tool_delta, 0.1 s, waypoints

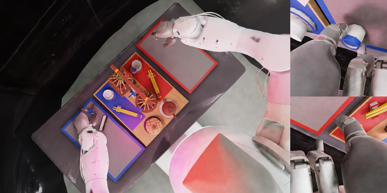R 84 859 360, -1 100 0, 73 1 -69, 43, tips -51 -68 200, -48 -120 200, -25 -78 96, -5 -80 91, 13 -87 81. L -306 976 -5, 10 91 40, -97 0 24, 28, tips -46 77 195, -46 114 196, -27 76 99, -5 79 94, 13 84 84. Camera 1010, 0 100 9, 100 0 0

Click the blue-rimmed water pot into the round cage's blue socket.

R489510502501495501502t500499500i500501500 L493496483500500499472t500500500i500501500m500500500
